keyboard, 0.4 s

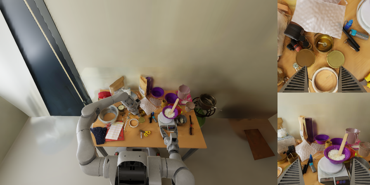R 242 1056 474, 2 37 93, 100 0 -2, 119. L -28 1179 672, 17 97 20, 75 0 -66, 77. Camera 1293, 0 78 63, 100 0 0

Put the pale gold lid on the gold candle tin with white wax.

L> d26 f27 s20
